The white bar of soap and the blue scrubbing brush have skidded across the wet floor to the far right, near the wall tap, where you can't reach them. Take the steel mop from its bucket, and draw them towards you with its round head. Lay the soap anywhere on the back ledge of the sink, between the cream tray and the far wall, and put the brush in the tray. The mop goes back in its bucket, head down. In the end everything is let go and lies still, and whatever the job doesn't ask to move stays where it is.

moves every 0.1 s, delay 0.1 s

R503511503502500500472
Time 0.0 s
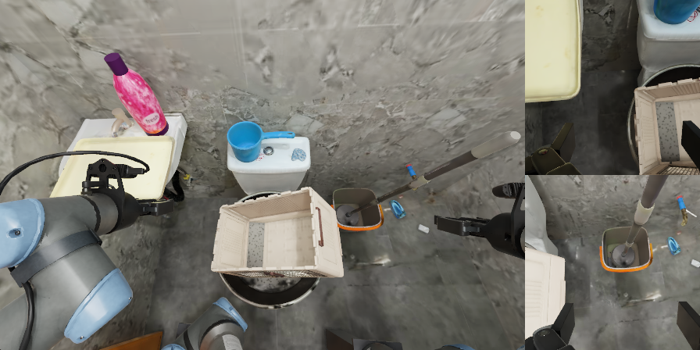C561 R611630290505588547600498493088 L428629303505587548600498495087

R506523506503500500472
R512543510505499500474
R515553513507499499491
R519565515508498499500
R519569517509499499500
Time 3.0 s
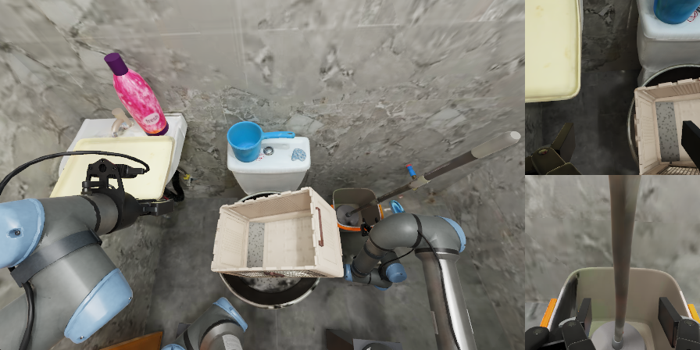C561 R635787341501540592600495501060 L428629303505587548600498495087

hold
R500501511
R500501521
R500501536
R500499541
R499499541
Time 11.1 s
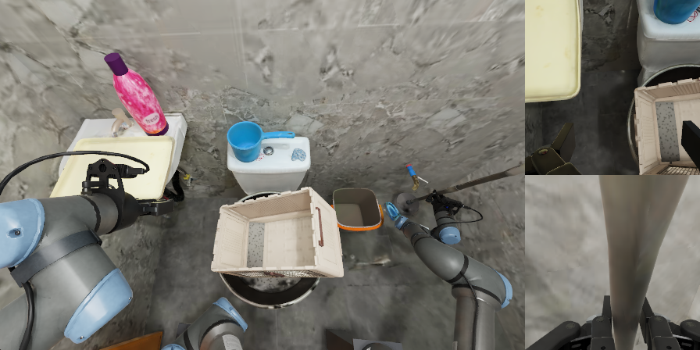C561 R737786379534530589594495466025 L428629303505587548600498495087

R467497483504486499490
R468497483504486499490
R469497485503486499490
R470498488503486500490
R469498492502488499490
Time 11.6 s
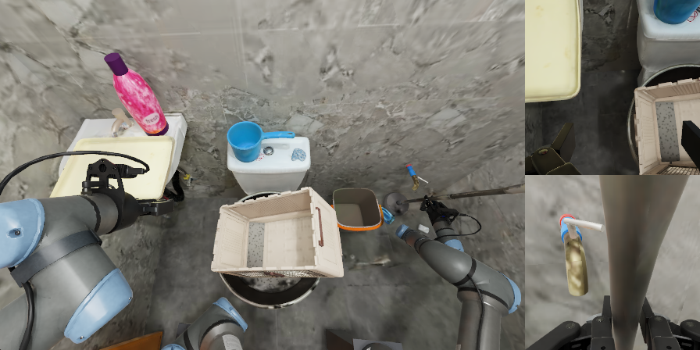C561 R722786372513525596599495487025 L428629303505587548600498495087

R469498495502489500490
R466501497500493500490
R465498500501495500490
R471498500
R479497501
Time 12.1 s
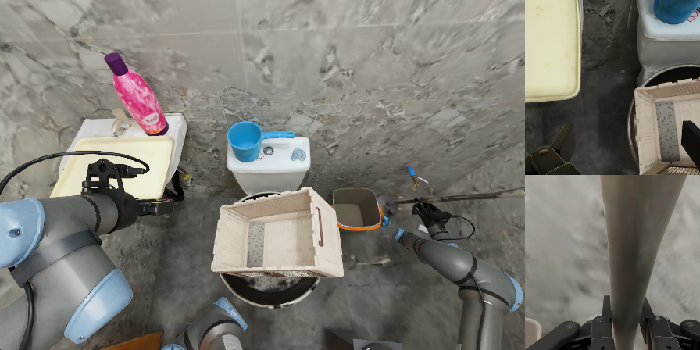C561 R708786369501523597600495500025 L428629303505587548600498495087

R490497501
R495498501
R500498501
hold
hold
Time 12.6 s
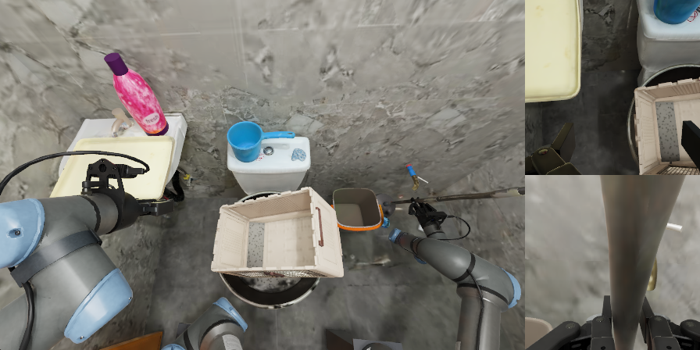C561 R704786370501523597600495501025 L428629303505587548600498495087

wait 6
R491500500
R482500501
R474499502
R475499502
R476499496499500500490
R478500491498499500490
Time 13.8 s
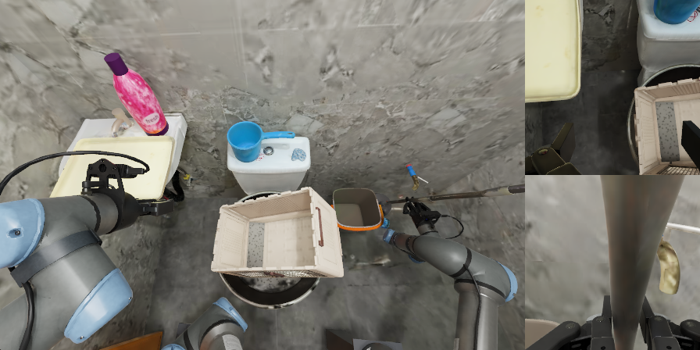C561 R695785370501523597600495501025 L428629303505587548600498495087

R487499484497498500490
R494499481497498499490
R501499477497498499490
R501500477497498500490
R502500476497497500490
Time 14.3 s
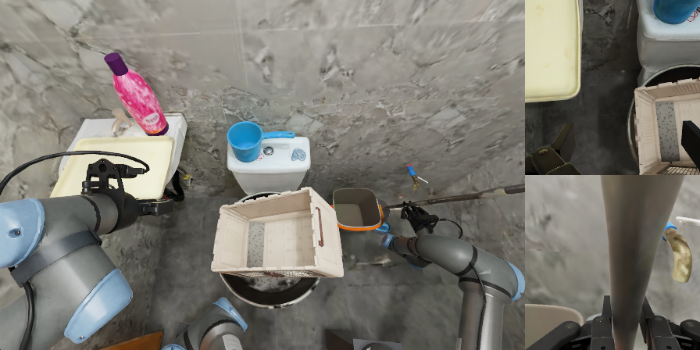C561 R691785362498527596600494503025 L428629303505587548600498495087

R501501476497497500490
R502501472496497499490
R501501471496497500490
R501501468496497500490
R500501469497497500490
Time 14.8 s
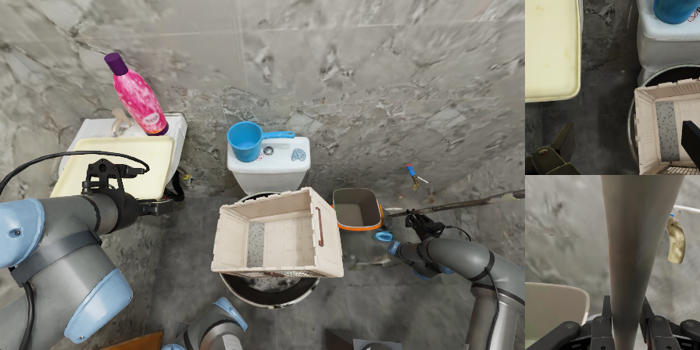C561 R691785351494532595599494508025 L428629303505587548600498495087

R498501467497497500490
R496501467498497500490
R492501465498497500490
R490501464
R486501465
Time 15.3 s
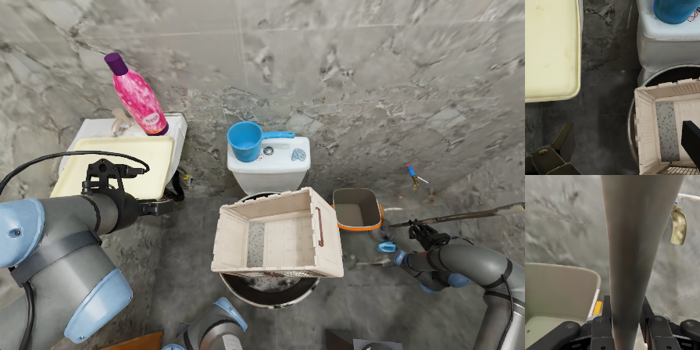C561 R689786336490536593599494513025 L428629303505587548600498495087

R485500466500499500490
R487500474
R491500480
R496501491
R498501495
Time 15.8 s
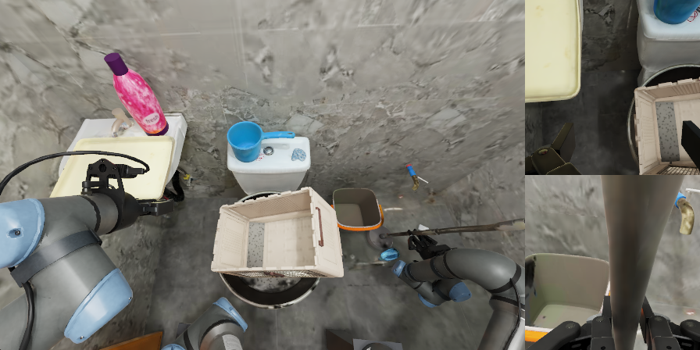C561 R684785324489536593599494514025 L428629303505587548600498495087

hold
hold
R505496506
R511492513501501500490
R522485525501504500490
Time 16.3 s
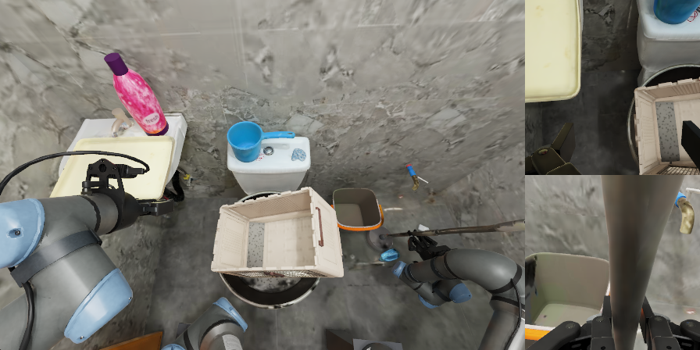C561 R685785324489536593599494514025 L428629303505587548600498495087

R527482531502505500490
R536480534502506500490
R542482531502506500490
R555487526501508500490
R563491521501508500490
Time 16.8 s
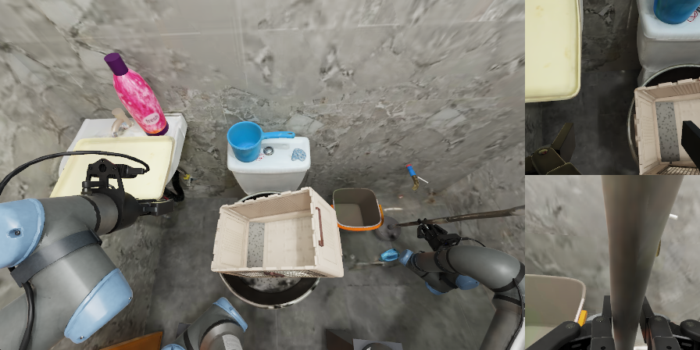C561 R699777337496533594600494506025 L428629303505587548600498495087

R570494517502509500490
R569498514502508500490
R570498513501508500490
R569499513501508500490
R569499514501508501490
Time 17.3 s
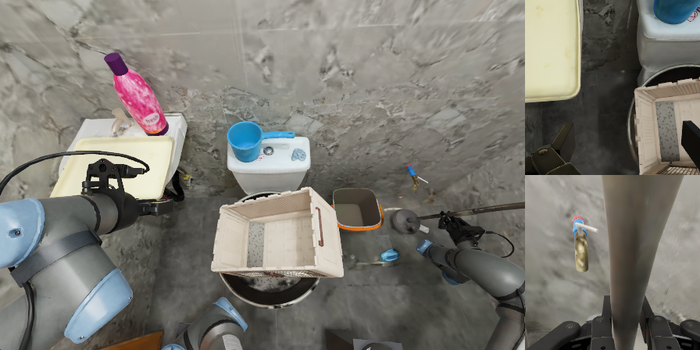C561 R730774345509531595600493493025 L428629303505587548600498495087

R569499514501509501490
R569499514501509500490
R568500515501510500490
R559505518501517500490
R550509520501525500490
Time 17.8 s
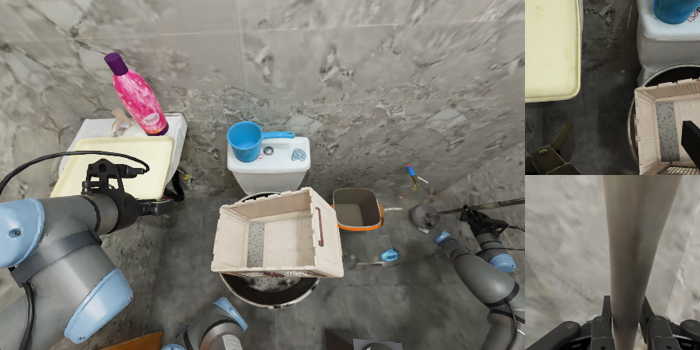C561 R761772352523529593597494478025 L428629303505587548600498495087

R531514521501531500490
R520514521502531499490
R506521517502526500490
R502526512501521499490
R497527499501509500490
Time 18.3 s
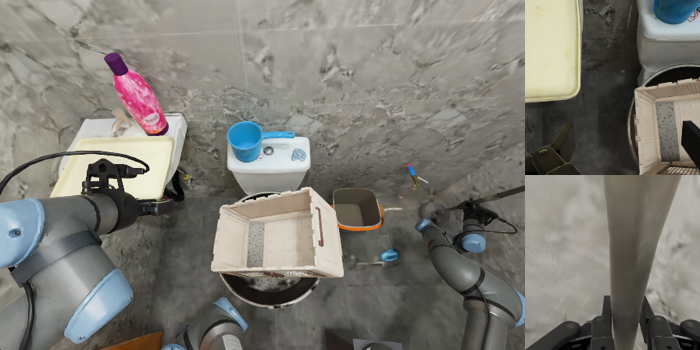C561 R773778361560526576579494439025 L428629303505587548600498495087

R494524490500499500490
R493516475499485501490
R493508468498476501490
R492503462497472501490
R491498466498472501490
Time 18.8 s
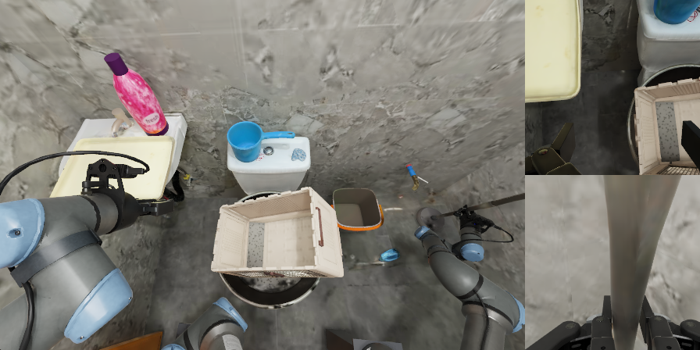C561 R770785354549527583587494451025 L428629303505587548600498495087

R488500466498474501490
R487499466498475501490
R484500467498478500490
R483499469499479500490
R479500472498484500490
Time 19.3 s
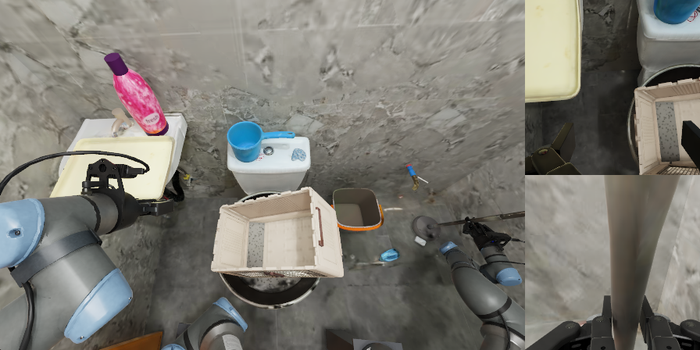C561 R764785339513531594599494488025 L428629303505587548600498495087

R477500474498489500490
R474499476498495500490
R474499475
R479499480
R485499484
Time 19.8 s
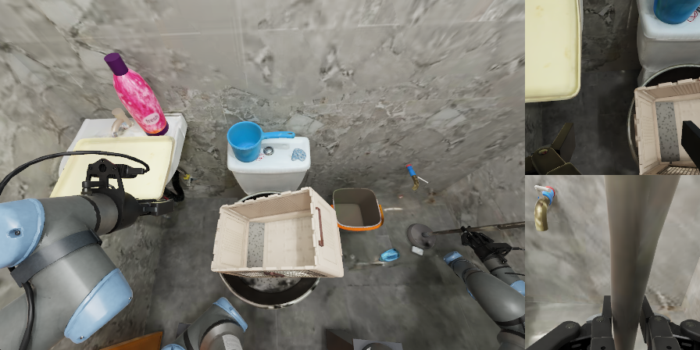C561 R753786327500533594600495502025 L428629303505587548600498495087

R494499493
R497500496
hold
hold
hold
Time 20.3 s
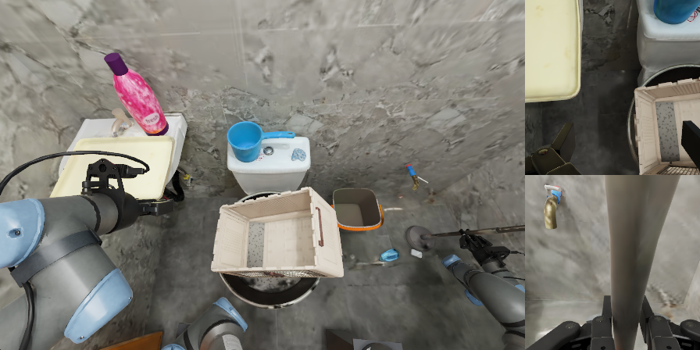C561 R750785324500533595600494502025 L428629303505587548600498495087

R500489500
R500477500
R500458501
R500447502501500499490
R490435505
R482431508502501498490
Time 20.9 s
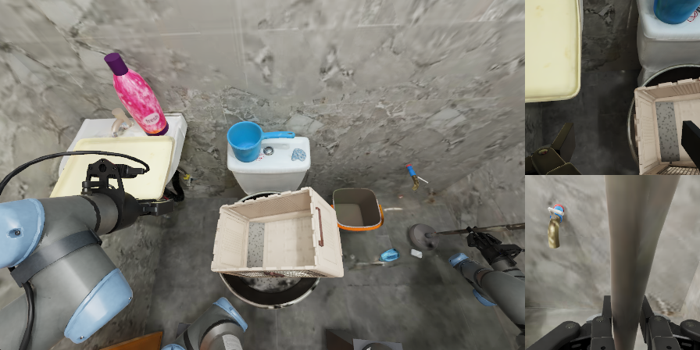C561 R750771324500532595600494501025 L428629303505587548600498495087

R465433512
R457439514
R446446516
R444449516
R442451517
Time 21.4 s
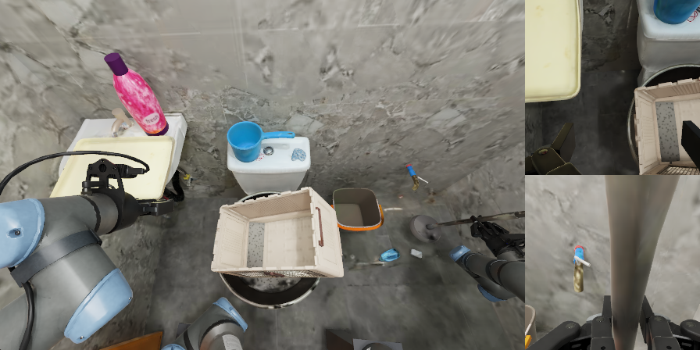C561 R733743330502531595600493501025 L428629303505587548600498495087

R442452517
R440455518
R437459519
R433467521
R431474522
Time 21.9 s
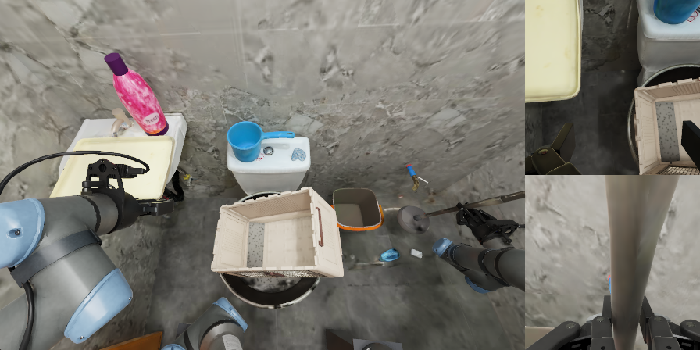C561 R705723338502531595600493501025 L428629303505587548600498495087

R429485524
R428492525
R427498526
R427499526
R427499526
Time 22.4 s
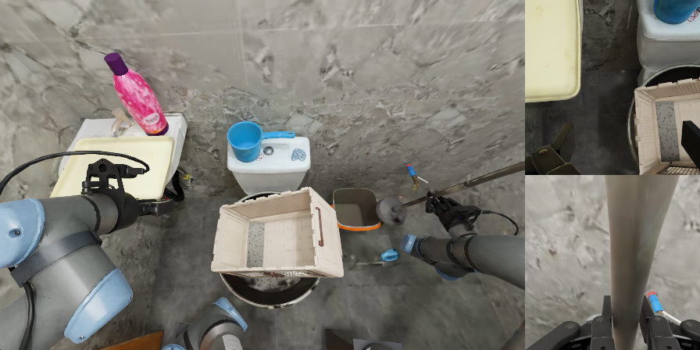C561 R673718349502531595600493501025 L428629303505587548600498495087

R427500526
R430511525
R433522524
R451547517
R465563511
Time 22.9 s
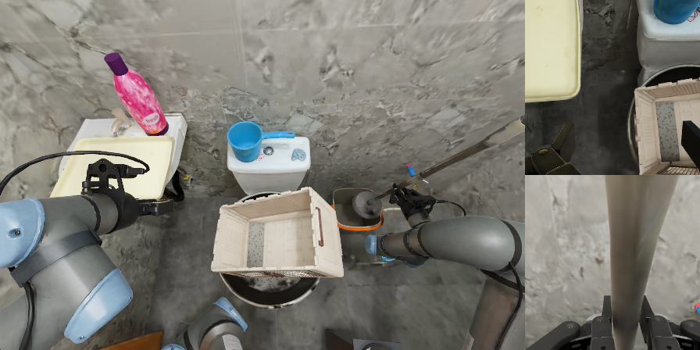C561 R642722360502531595600493501025 L428629303505587548600498495087

R486576504
R493577502
R501579499
R500579499
R500572499
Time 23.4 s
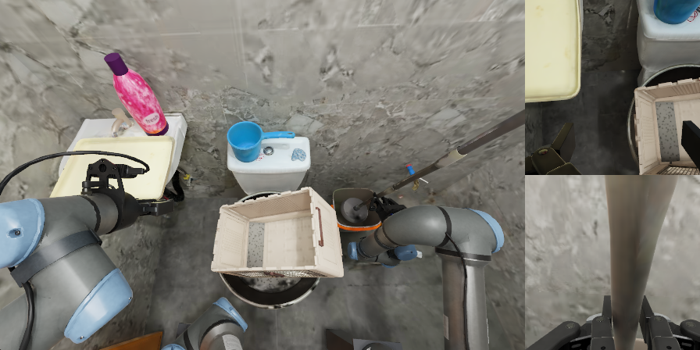C561 R636755362502531595600493501025 L428629303505587548600498495087

R500565499
R500550499
R500540499
R500527499
R500522499
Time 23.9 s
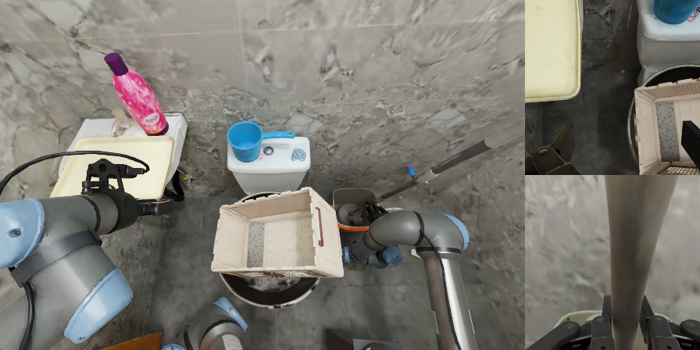C561 R636779362502531595600493501025 L428629303505587548600498495087

R500517499
R500516499
R500510499
R500506499
hold
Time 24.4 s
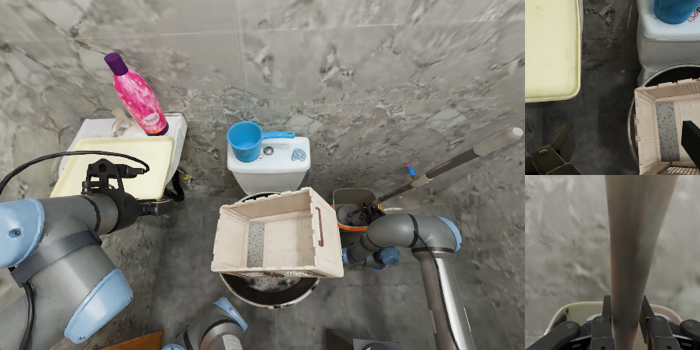C561 R636785362502531595600493501025 L428629303505587548600498495087

hold
hold
hold
hold
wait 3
R500500500500500500536
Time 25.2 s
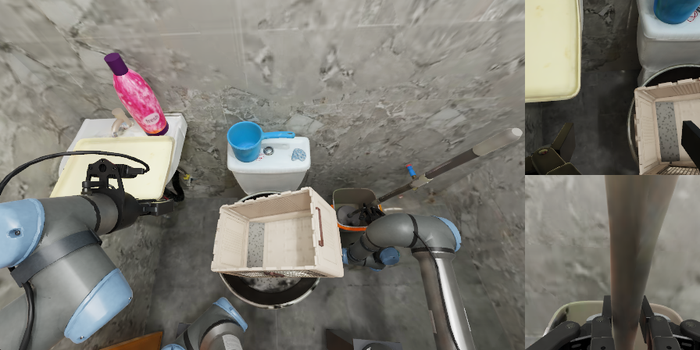C561 R636786362502531595600493501025 L428629303505587548600498495087

R500500499500500500536
R500500497500500500536
R500501494500500500526
R500501495500500500513
R500501496
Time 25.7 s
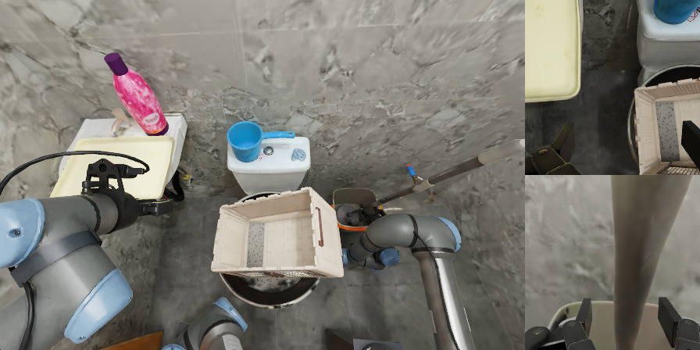C561 R636785361502530595600493500060 L428629303505587548600498495087

hold
hold
hold
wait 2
R500501489
R500501477
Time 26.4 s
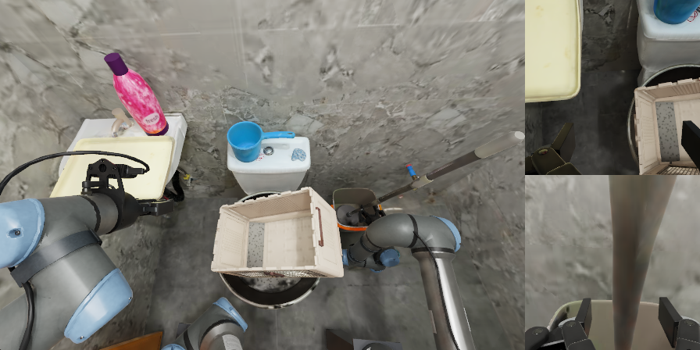C561 R636785360502530595600493500061 L428629303505587548600498495087

R502501458
R503501447499500500500
R514505438497501501527
R523509436495502502527
R540517444491504503527
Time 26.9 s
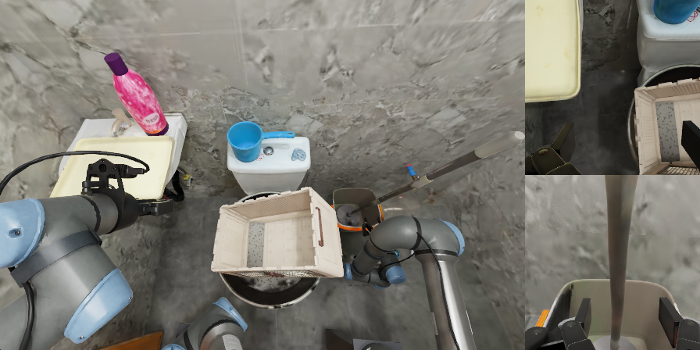C561 R639786339502533595600493500068 L428629303505587548600498495087

R549521453488505503513
R560525467486506503500
R563524474486507504500
R565525479486507504500
R565525479486507504500
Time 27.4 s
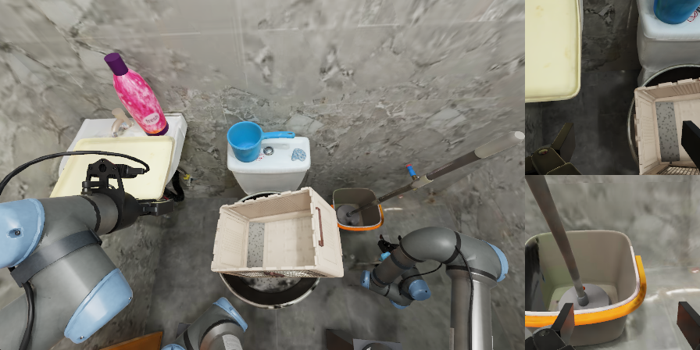C561 R662797321508551586600498492088 L428629303505587548600498495087

R565525480486507503500
R566526480486507503500
R565529481486507504500
R564532482486507504500
R560537485486506504500
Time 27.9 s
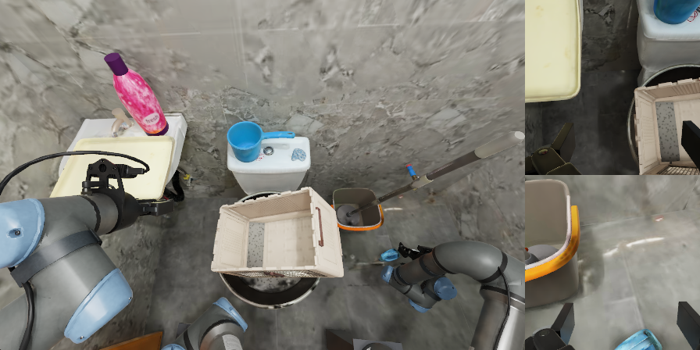C561 R691810311512570571598502481088 L428629303505587548600498495087

R559540487486506503500
R556546490486506503500
R552551491486507503500
R547556494487506503500
R545558496488506503500
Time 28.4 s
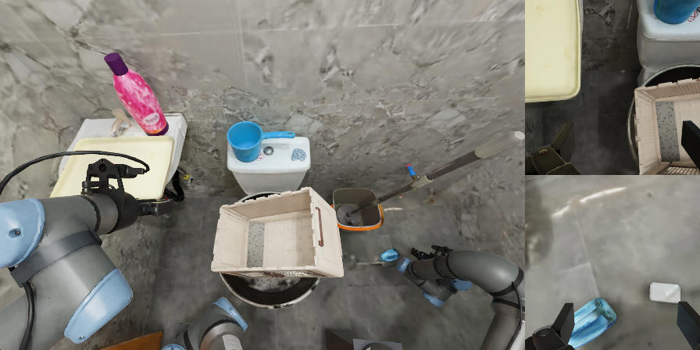C561 R716831306514584552596502471088 L428629303505587548600498495087

R541560498489505503500
R540559499489505503500
R533552499490504503500
R529544499491504502500
R519530499494503501500
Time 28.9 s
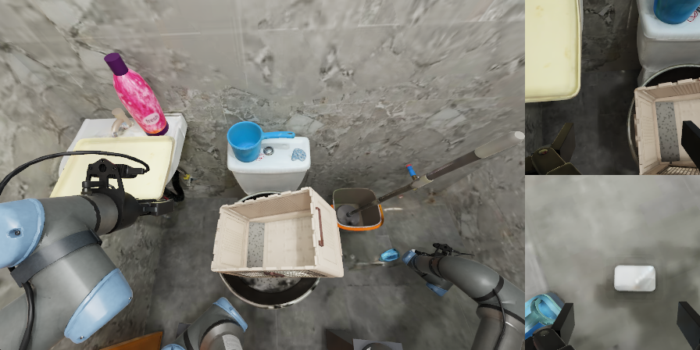C561 R734856305513592536593501464088 L428629303505587548600498495087

R514521500496502501500
R505509500
R503504500
hold
hold
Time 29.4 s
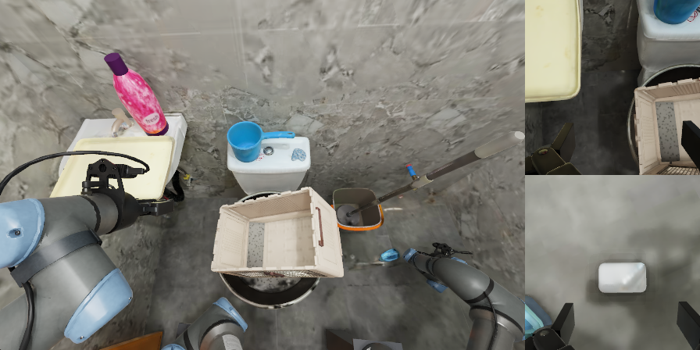C561 R738863305513594531592500462088 L428629303505587548600498495087

hold
R502509503
R504519506
R505530509
R504533510500501500500
R503529509
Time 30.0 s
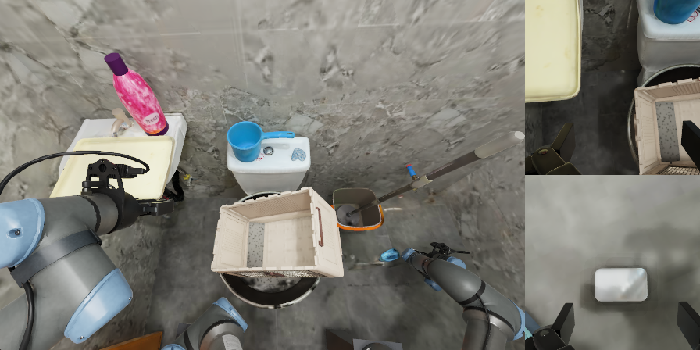C561 R740870307513594531592500462088 L428629303505587548600498495087

R502524507
R502519506
R502519506
R501517505
R501516505
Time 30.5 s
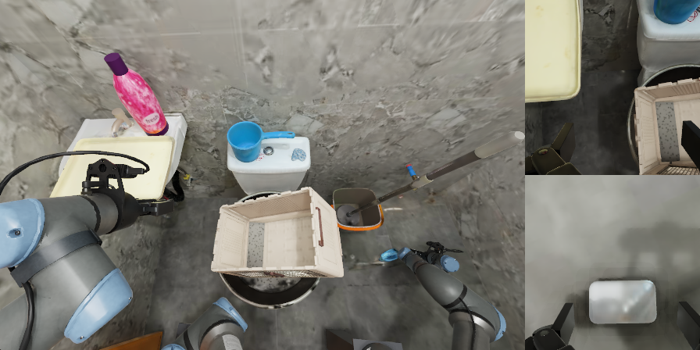C561 R741880310514594531592500461088 L428629303505587548600498495087

R500509503500500500460
R500504502500500500460
R499500500500500500460
R501499502500500500460
R501499501500500500460
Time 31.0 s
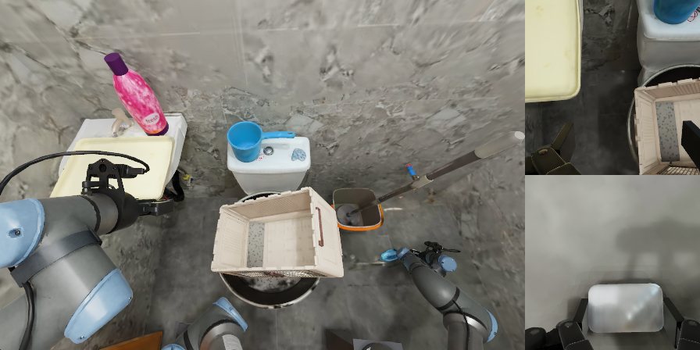C561 R741883311513594531592500461064 L428629303505587548600498495087

R500499501500500500460
R499500500500500500460
hold
hold
hold
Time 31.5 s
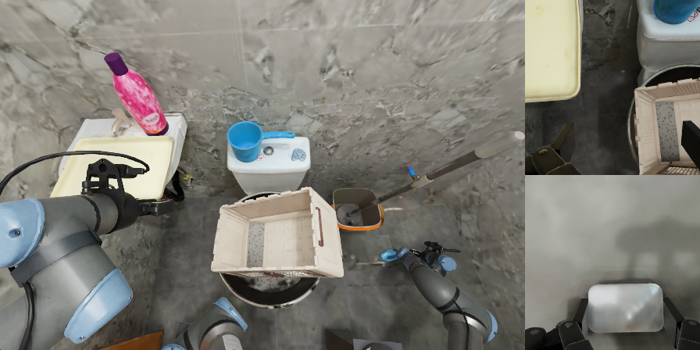C561 R741883311513594531592500461064 L428629303505587548600498495087

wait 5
R499488499
R498477498
R496456496
R494446496
R488433495501500501490
R484430495502500502490
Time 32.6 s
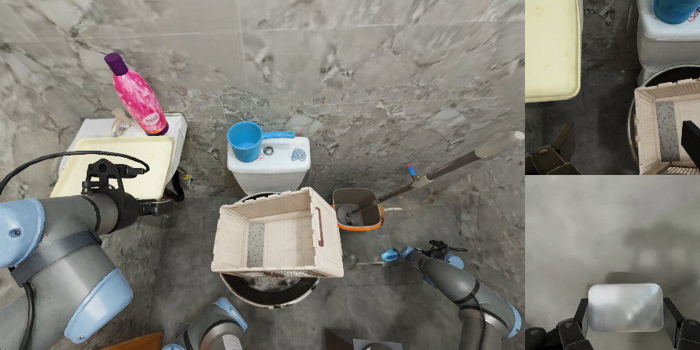C561 R740867310513594531592500461064 L428629303505587548600498495087

R476429494503499503490
R472431495503499503490
R465434495504499504490
R461436496505499505490
R458438495506499506490
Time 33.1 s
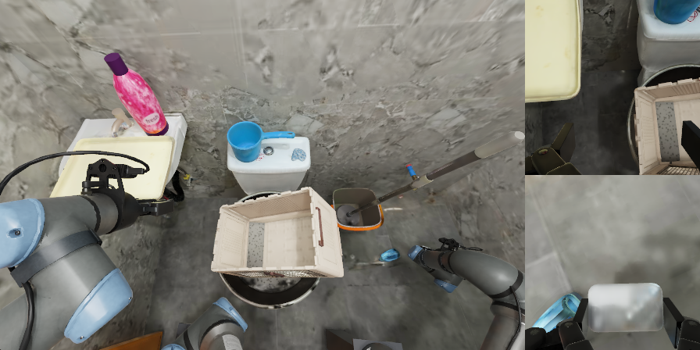C561 R728836308508593536592506462064 L428629303505587548600498495087

R458438496506499506490
R458438495505499506490
R458438495505499506490
R458438495505499506490
R458438495506499506490
